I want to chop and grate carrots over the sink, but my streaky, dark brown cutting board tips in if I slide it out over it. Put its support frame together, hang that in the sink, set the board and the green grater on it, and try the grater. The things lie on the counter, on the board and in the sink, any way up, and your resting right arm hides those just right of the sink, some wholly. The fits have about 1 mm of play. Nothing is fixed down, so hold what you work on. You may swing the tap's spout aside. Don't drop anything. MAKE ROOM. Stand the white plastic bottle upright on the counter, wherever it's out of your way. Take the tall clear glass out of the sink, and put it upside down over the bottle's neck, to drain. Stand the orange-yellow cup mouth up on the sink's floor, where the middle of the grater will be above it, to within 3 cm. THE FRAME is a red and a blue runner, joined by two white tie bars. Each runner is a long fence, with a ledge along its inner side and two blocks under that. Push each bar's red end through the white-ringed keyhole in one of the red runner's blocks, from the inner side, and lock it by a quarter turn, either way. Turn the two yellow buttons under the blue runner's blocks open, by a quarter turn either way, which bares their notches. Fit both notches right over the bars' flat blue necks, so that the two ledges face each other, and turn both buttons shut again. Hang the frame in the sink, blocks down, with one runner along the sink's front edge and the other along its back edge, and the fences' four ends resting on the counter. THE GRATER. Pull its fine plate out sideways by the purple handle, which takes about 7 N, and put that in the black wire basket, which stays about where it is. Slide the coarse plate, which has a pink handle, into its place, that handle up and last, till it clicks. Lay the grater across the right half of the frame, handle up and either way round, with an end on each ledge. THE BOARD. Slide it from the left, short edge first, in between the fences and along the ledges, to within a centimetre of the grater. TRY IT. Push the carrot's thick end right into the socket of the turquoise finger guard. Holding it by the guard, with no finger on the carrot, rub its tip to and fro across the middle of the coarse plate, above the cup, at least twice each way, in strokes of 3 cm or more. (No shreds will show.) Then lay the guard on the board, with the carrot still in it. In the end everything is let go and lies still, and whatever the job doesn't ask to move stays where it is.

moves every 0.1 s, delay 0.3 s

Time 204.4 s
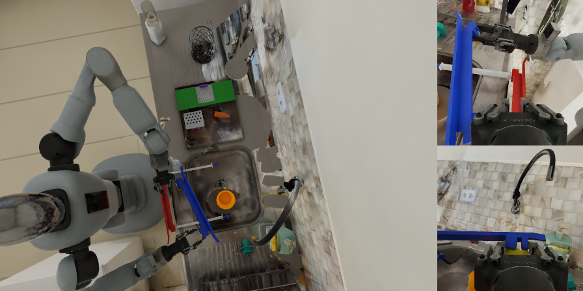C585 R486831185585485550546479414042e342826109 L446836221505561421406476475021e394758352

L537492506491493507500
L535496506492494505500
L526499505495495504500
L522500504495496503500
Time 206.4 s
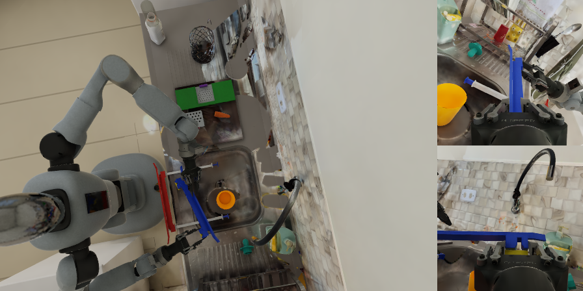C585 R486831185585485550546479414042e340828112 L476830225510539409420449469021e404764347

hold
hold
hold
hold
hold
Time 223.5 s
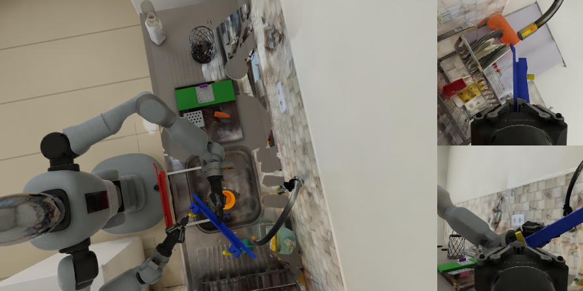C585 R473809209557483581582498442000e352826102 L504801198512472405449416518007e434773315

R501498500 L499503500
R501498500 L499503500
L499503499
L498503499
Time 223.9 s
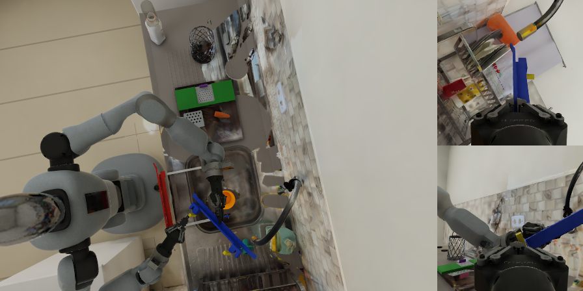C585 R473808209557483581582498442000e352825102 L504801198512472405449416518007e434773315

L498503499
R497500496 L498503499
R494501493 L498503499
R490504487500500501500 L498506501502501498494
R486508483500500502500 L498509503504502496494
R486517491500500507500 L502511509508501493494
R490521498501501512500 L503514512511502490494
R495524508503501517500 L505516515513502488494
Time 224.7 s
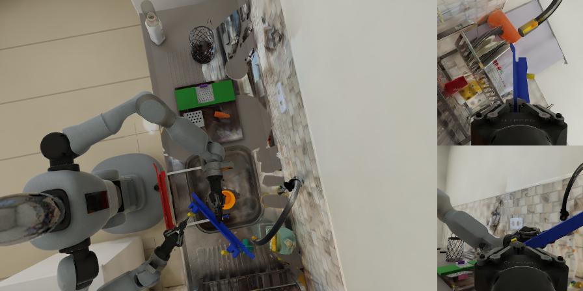C585 R471808204557482580581498441000e348823102 L503803198510474404448417517007e434773315

R498526515503501519500 L506518516514502488494
R498527519503501520500 L504517515514502487494
R498524519504501520500 L504517514514502487494
R498524520504501519500e508507501 L504518515515503488494
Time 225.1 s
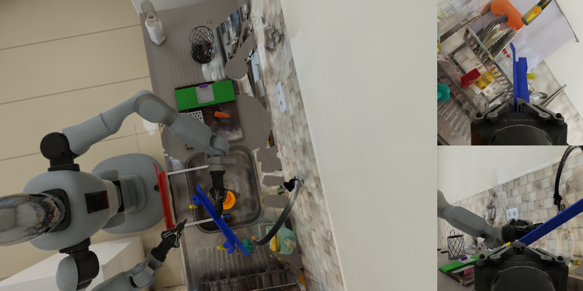C585 R469815203562490578578514439000e343820102 L503811203504490401437423505007e434769314

R499524520504501519500e509510503 L504518515515503488494
R498525520503501520500 L504518514514503487494
R498524519504501519500 L504519514514503487494
R498522520504501519500 L503519513514502487494
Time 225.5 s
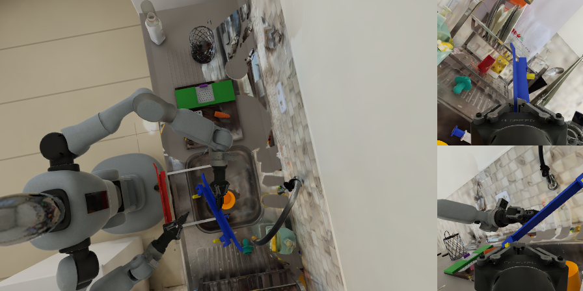C585 R471826209566504575568538437000e345823103 L503821210499512401424435493007e434763314

R499524519504501519500 L503517513514502487494e496485503
R500522520504501518500 L500517513514503488494e495486503
R500524519504501519500 L502517514514503488494
R501524518504501519500 L502516512513503488494
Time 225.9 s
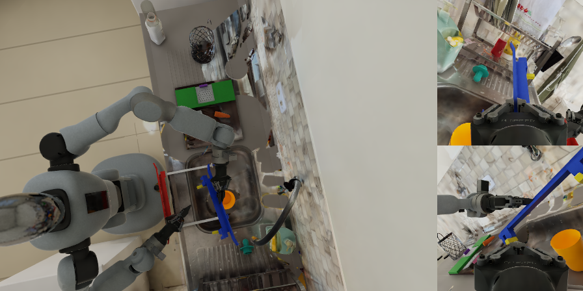C585 R471836215566519573552558438000e349829108 L504830216499533406413453484007e433756313

R501523515503501516500 L501515510511503490494
R500518512502501512500e516508503 L499511505508502493494
R500516510501501510500e516503497 L500507504507502494494
R499516508500500509500 L500506503506502494494
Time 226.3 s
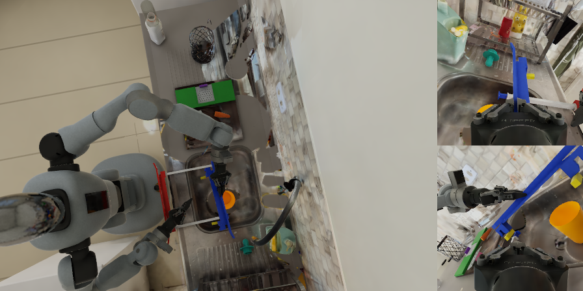C585 R472844222561532572531574441000e354838115 L504840223503553415405474481007e431749314

R499514508501499508500 L501505502505501495494e497496503
R499512507501499506500 L500504502504501497494e497499504
R499512506501500505500e508501498 L501501501502500497494
R498510505501500504500e507499495 L502501500502500497494
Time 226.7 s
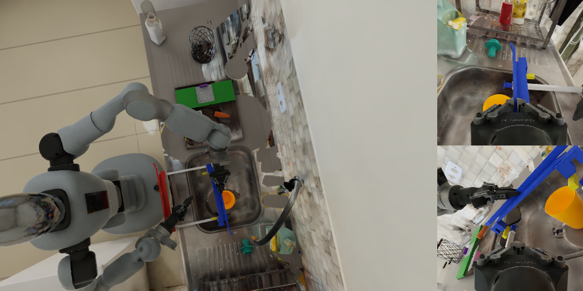C585 R473848224558537572522578442000e358841117 L504843226505560420403483481007e431746313

R497511504500499504500 L501500500502501498494
R498511504500500505500 L502501501502501497494
R498511505500500505500 L502502501502500497494
R498508505500499504500
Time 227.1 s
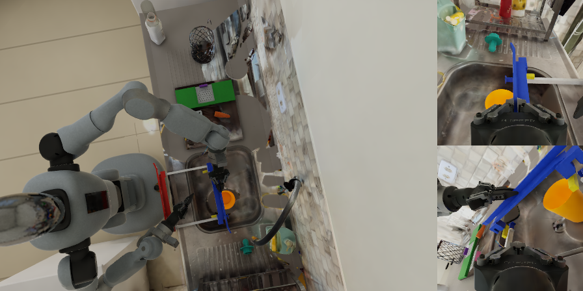C585 R473850226557539573517581443000e361842117 L504845227506564423403487481007e430745314

R498507503 L500498498
R498505502 L502497498
R498505502 L502497499
R498505502 L502497499
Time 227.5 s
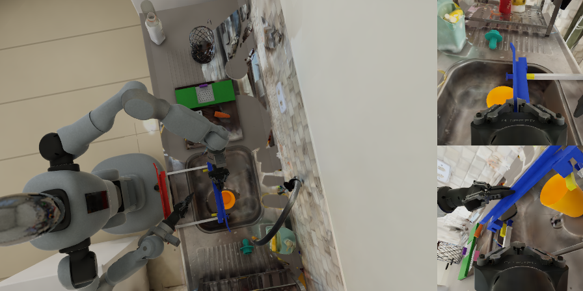C585 R473852227555542572512582443000e362843119 L504847228507565425402490481007e430744313

R497505502 L502497499
R498504502 L502498499
R499503501 L501498499
R499502500
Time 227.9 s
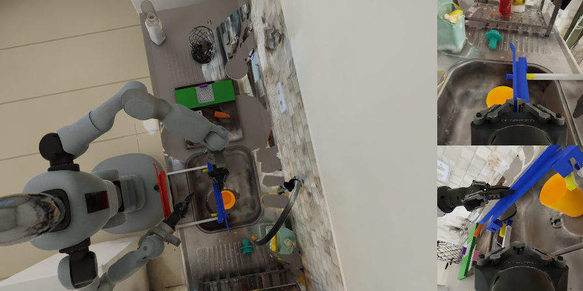C585 R473853227555542572512581443000e363843119 L504846228507565425402490481007e430744313

hold
hold
hold
hold
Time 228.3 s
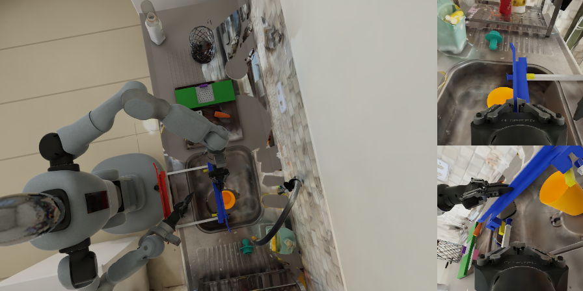C585 R473853227554542573512582443000e363843119 L504846227508565425402490481007e430744313

L502501500
L505502501
L506502501
L504502501
L504502500
L505503501
L506503501
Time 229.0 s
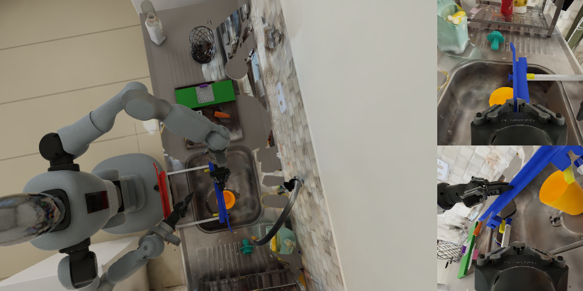C585 R473853227554542573512582443000e362843119 L506846228508565425402490481007e430745313

L505502501
L505502500e501508502
L505502500e502510502
L506503502
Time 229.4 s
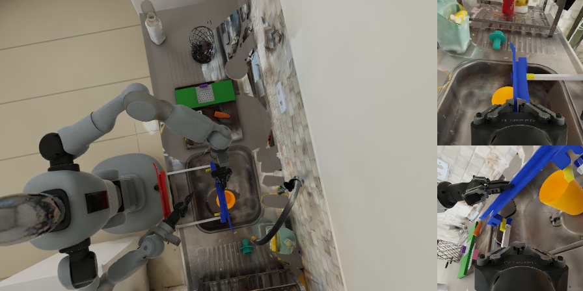C585 R473853227554542573512582443000e362843119 L508847228508565425402490481007e431747312

L505502504
L504502503
L504503502
L506504501
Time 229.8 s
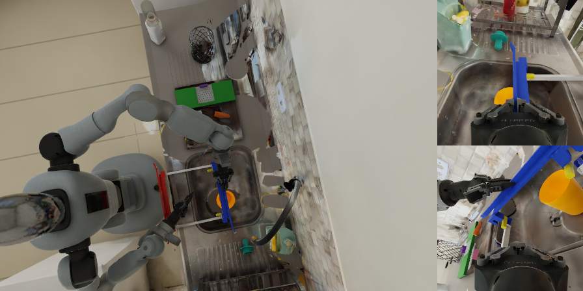C585 R473853227554542573512582443000e362843119 L510847228508565424402490481007e432749312

L504503500
L502504500
L500506500e500509503
L499508500e500510504
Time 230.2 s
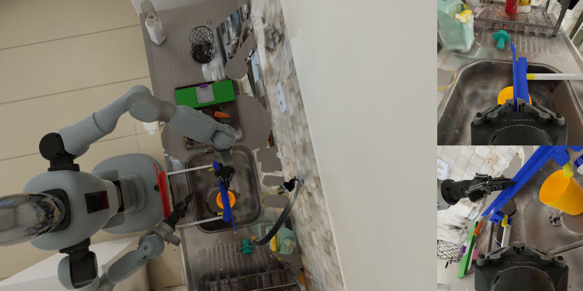C585 R473853227554542573512582443000e362843119 L511848229508565424402490481007e433751312

L500505501
L501505502
L500505501
L499507501
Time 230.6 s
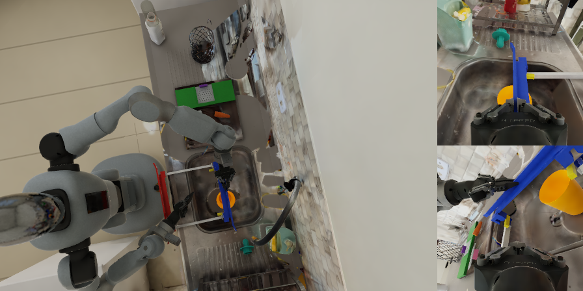C585 R473853227554542573512582443000e362843119 L511850228508565424402490482007e433753312

L499506501
L499507501
L499507501
L499508501
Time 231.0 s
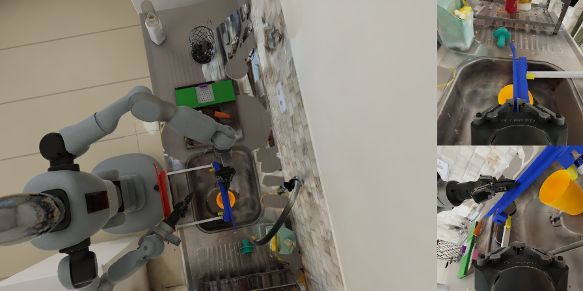C585 R473853227554542573512582443000e362843119 L511851228508565424402490481007e433754312

L500506501e500508503
L500507501e500509503
L500506501
L500507502
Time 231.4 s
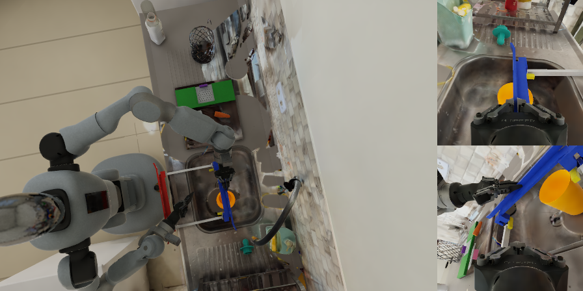C585 R473853227554542573512582443000e362843119 L511853228508565424402490481007e433755313

L500505501
L500506501
L499507501
L499508501
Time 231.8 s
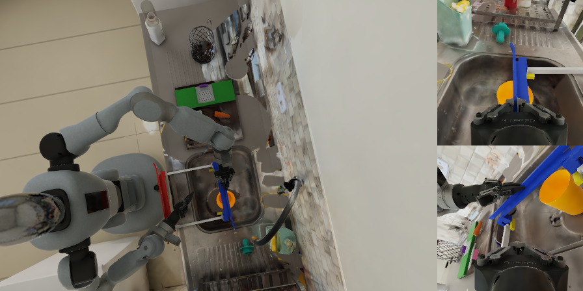C585 R473853227554542573512582443000e362843119 L511855228508565424402490481007e433757313

L499506501
L499506501
L500507501
L499508501
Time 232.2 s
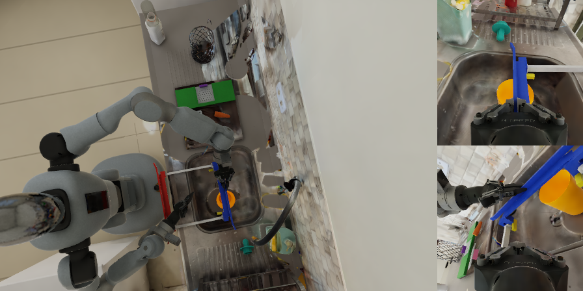C585 R473853227554542573512582443000e362843119 L511857228508565424402490481007e433758313

L499507501
L499504500
L500502500
L500502501
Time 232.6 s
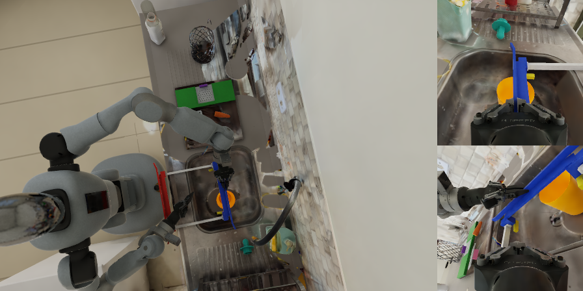C585 R473853227554542573512582443000e362843119 L511859229508565424402490481007e434759313

L499502501
L499502501
L499502500
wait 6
R499496498500500499500
R498492495499499498500
R496483489498497496500
R495475485498496494500
R494471481496495492500e508469460
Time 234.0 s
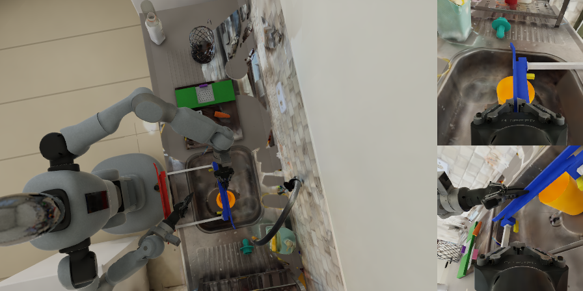C585 R472853227554543573513581443000e362842117 L511859229508565424402490481007e434759313

R491471480496494492500e511459453
R490472478494493492500
R490474478494493492500
R491473479493492490500e505448461
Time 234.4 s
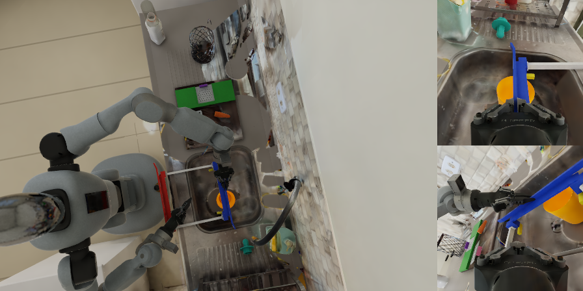C585 R470843219553541574524577441000e363832106 L511859229508565424402490481007e434759313

R492475480492492490500e508440461
R495481486490490490500
R498484492490489489500
R507492501491488488500e535453479
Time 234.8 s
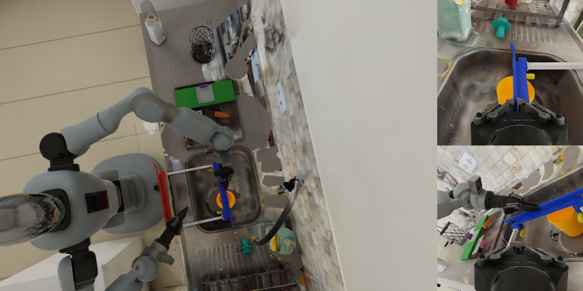C585 R467834211550542576537569438000e365817093 L511859229508565424402490481007e434759313

R513499508492488489500e554437477
R517513513491489490500
R520517518492490490500
R520520520494491490500e522559522
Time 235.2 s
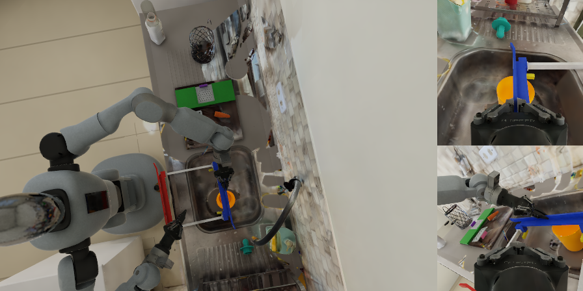C585 R467828211544543579558553438000e374802084 L511859229508565424402490481007e434759313

R522517524498492490500e509586535
R520517525500494492500
R520519523500495493500
R518520523500495494500
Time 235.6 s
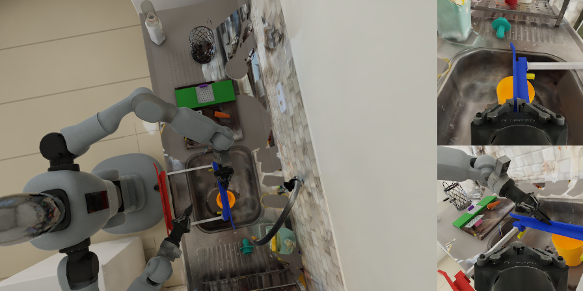C585 R474835217539546580574536443000e389803086 L511859229508565424402490481007e434759313

R517522522500496494500
R516524521499496495500
R515525521499496495500
R516525521499497496500
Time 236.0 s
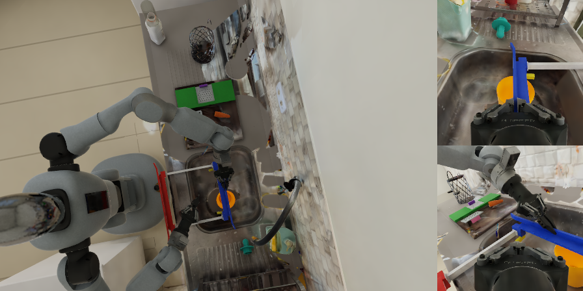C585 R481843226537543582582526449000e390830103 L511859229508565424402490481007e434759313

R516524521499496496500
R515524519500496496500
R513522516500498497500e498518535
R508518512500499498500e497514528
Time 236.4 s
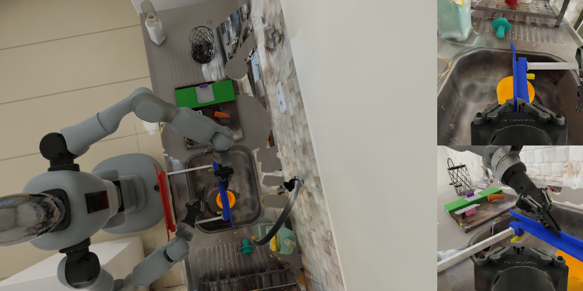C585 R486854234536542583587517454000e389844119 L511859229508565424402490481007e434759313

R506513510500499498500
R506513507500499499500
R505512507500498499500e499508519
R504509506e496509523
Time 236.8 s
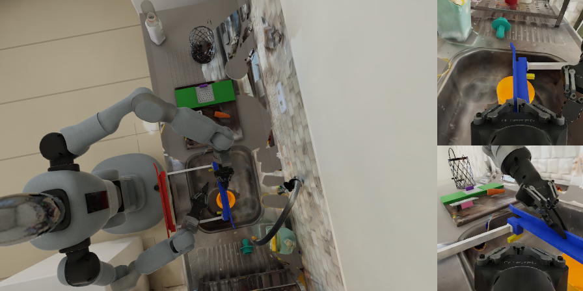C585 R491862240535541584590511457000e389851132 L511859229508565424402490481007e434759313

R504506505501500499500
R502510503
R500500500
R500500500500500500500
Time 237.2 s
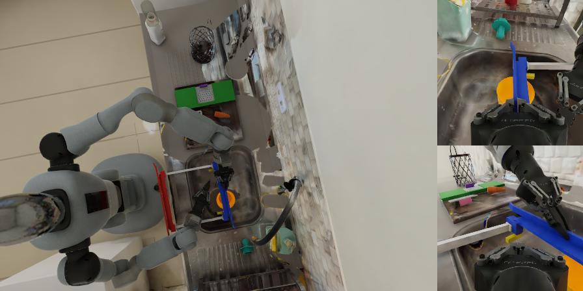C585 R492863242534540585591509459000e389852136 L511859228508565424402490481007e434759313

R499500499
hold
hold
hold
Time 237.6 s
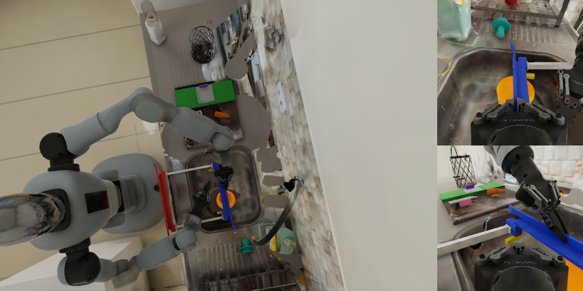C585 R492862242534540585591508459000e389852136 L511859229508565424402490481007e434759313

hold
R499494499
R498490497
R497480492e494504508
R495473488e494504509
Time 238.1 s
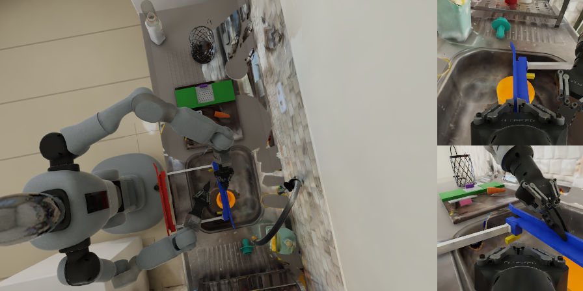C585 R492863242534540585591509459000e388853136 L511859229508565424402490481007e434759313

R496466486502501499500
R495467483502501499500
R493469481503501499500
R492469479503501499500
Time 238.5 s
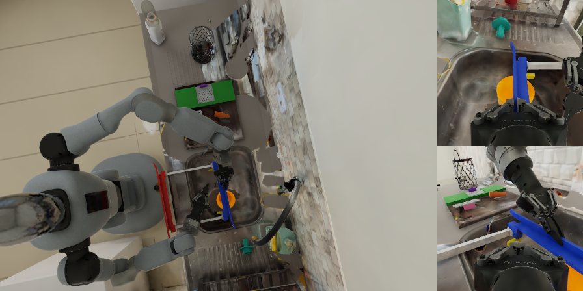C585 R490855238534540585591509459000e387853137 L510859229508565425402490481007e434759313

R492471478503501499500
R492475477501500498500e499479460
R491473480502500499500
R493472478502501499500
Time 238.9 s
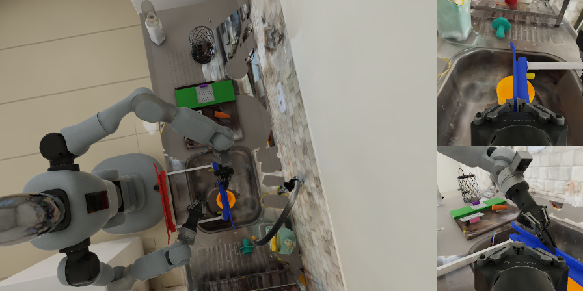C585 R487842230535536587590511459000e386849128 L510859229508565425402490481007e434759313

R492471478
R492472478502501499500e493478471
R493473479502501498500
R493474480503501499500
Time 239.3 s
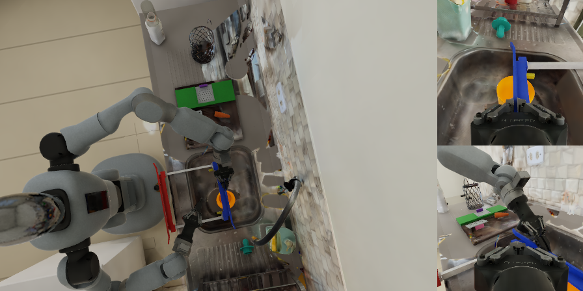C585 R483831222535532588590513459000e384842115 L510859229508565425402490481007e434759313

R495479485e494479478
R497486489e497476475
R498496495
R499498499
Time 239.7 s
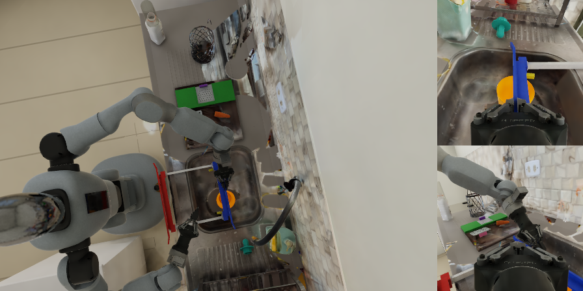C585 R480821214536528589590514459000e381835107 L510859229508565425402490481007e434759313

hold
hold
hold
R500499500e498499499
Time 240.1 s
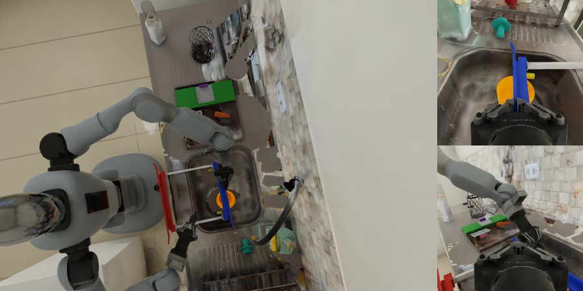C585 R480819212537529589590513458000e380830101 L510859229508565424402490481007e434759313

R497500499501499500500e498493493
R493501498501498501500e497483485
R490503495500497502500e498472478
R488504494499496503500e500462473
R487504494499495504500e503453470
R487503494500495505500e506444469
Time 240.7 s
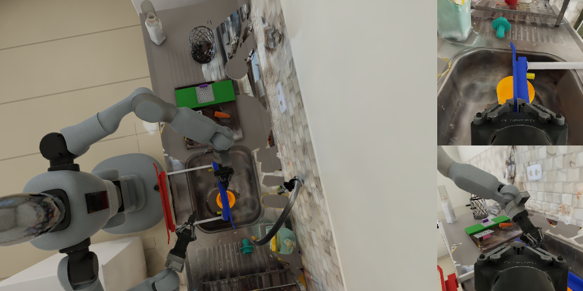C585 R477818212534527590591515461000e380825097 L510859229508565424402490481007e434759313

R489504494500497507500e509436471
R492505495500498509500e515429476
R494504497500498509500e522424482
R499505498500499510500e528421490
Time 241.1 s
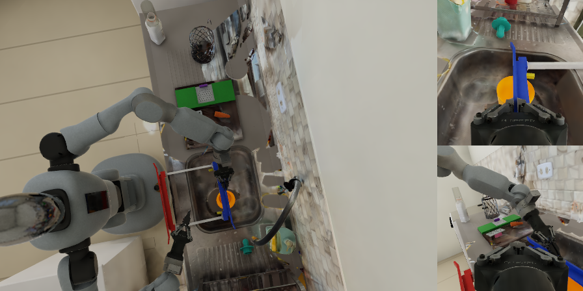C585 R471816211525527593592522469000e383802085 L510859229508565424402490481007e434759313

R504506501499501511500e534421499
R509508503499503511500e539421509
R512511507498504510500e544426518
R516516508497506510500e546434527
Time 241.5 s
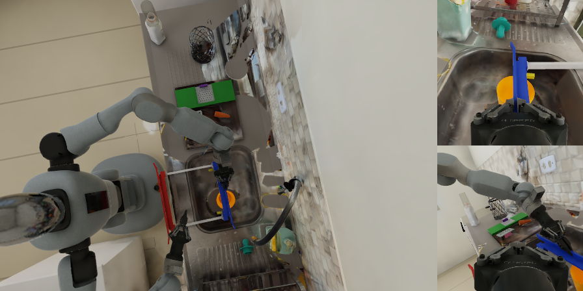C585 R468815212520527594590534471000e390776080 L510859229508565424402490481007e434759313

R518520510496507509500e548442534
R518523510496507508500e548450540
R518525510495507507500e546459543
R518527509495507505500e542468544
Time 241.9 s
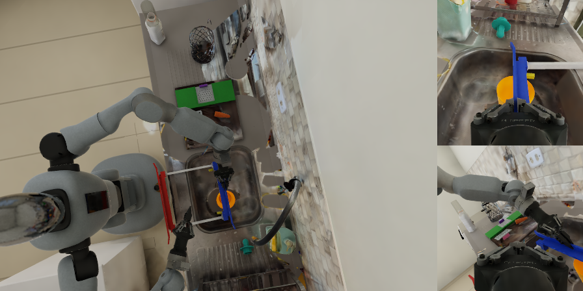C585 R473818216523530593581546465000e407748088 L510859229508565424402490481007e434759313

R516526509495506504500e537476543
R514525507495506503500e532482539
R513520506495505502500e525487533
R509516504496503501500e518492525
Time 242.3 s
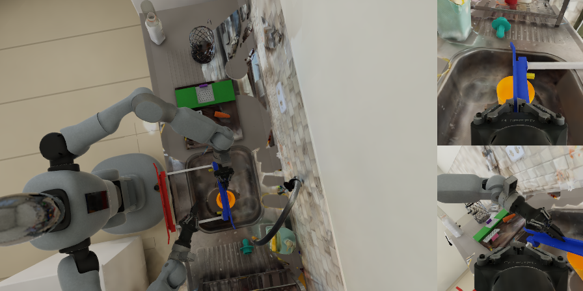C585 R480826221529536589573552455000e424732103 L510859229508565424402490481007e434759313

R507509501e510496515
R505504499e504499506
R505501498
R505500498
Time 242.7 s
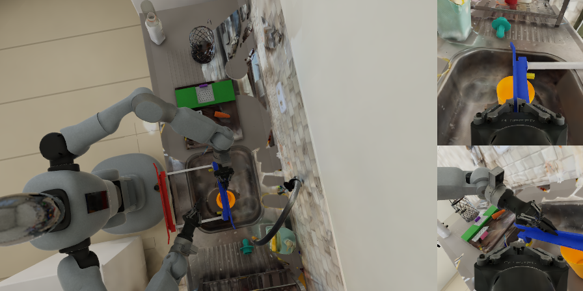C585 R483833224532542585568552448000e434727115 L510859229508565424402490481007e434759313

R505500498
R505500498
R503500499
hold
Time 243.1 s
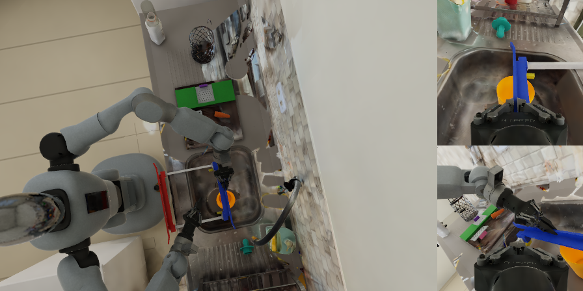C585 R483834224533542585568552448000e434727116 L510859229508565424402490481007e434759313

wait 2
R501504502
R502508504
R503515509
R506521512
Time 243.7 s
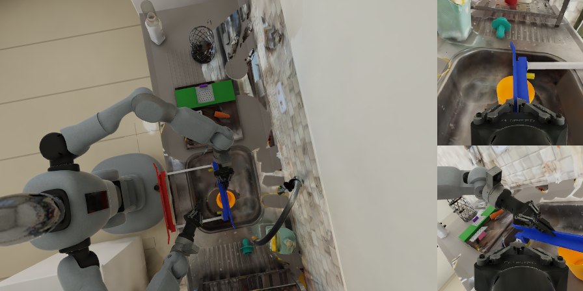C585 R484834223533542585568551448000e435727117 L510859229508565424402490481007e434759313

R506526515
R507528516500501501500
R506529517e522529511
R506529518e520531509
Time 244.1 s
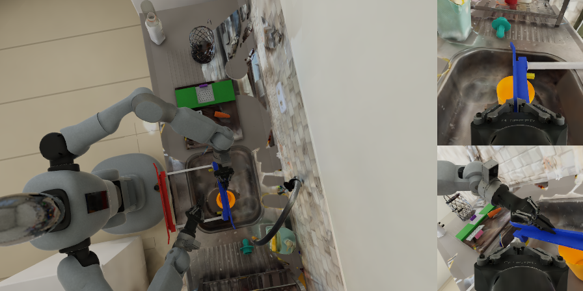C585 R486840227533542585568551448000e441732120 L510859229508565424402490481007e434759313

R507528518
R507528518
R507527516
R506524513e511528507
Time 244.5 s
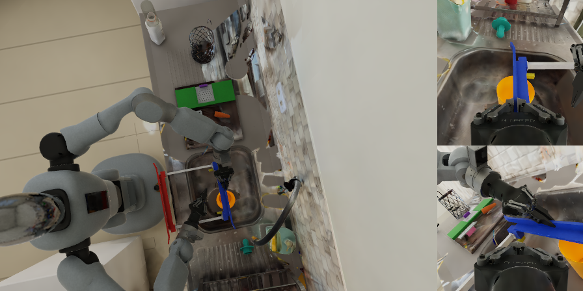C585 R488852233534542584567552447000e449742125 L510859229508565424402490481007e434759313

R505518510e506524501
R505514508
R504511507
R503510507
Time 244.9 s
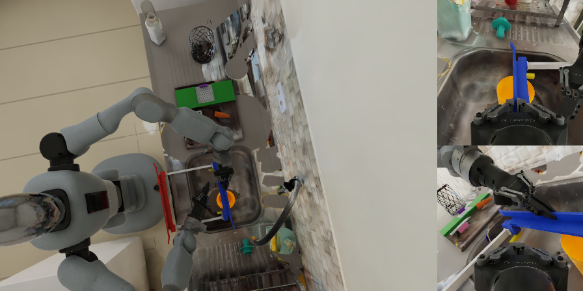C585 R491861240533542584568552448000e455752131 L510859229508565424402490481007e434759313

R503508505e501515497
R503507504e500515494
R503504502
R502504503
